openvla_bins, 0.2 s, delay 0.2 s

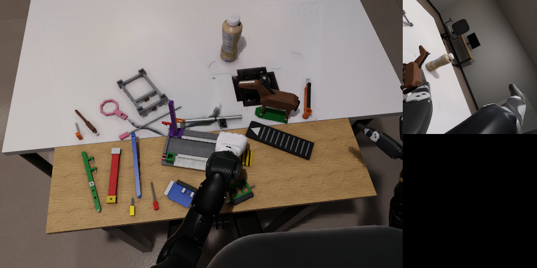R 379 -56 648, -59 -72 37, 36 -64 -68, 100, tips 0 60 173, -2 170 174, -14 100 120, -32 100 119, -50 102 118. L 116 65 930, 26 46 85, 14 -89 44, 73, tips -2 80 169, -8 164 174, 7 102 116, 26 106 115, 44 111 111. Camera 872, 0 -45 -90

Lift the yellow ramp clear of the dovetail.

128 128 128 128 128 128 255 128 128 128 128 128 128 128 128 128 128 128 128 128 128 128 128 129 128 127 128 128 9 128 128 128 128 128 128 128 128 128 128 128 128 128 128 128
